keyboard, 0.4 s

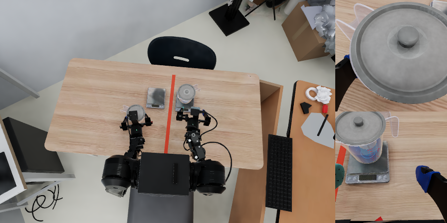R 147 1061 336, 12 50 86, 99 0 -14, 94. L -157 1106 318, -13 52 85, 99 0 15, 86. Camera 1182, 1 96 30, 100 -1 0

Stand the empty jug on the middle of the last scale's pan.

L> d26 r4 w36 e3 x20
